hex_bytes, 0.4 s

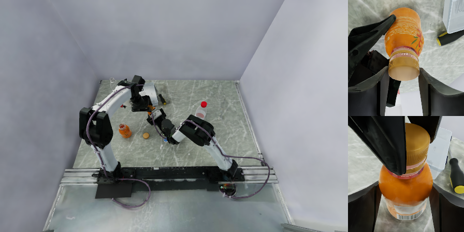R -123 796 511, -58 -4 81, 80 -24 56, 62. L -136 727 502, 14 97 19, -4 -19 98, 39. Camera 855, 2 85 52, 100 -2 0

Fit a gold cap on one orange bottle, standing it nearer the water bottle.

7F48208027F180680B7BF7FB7FB8007FD80AEB7BE2
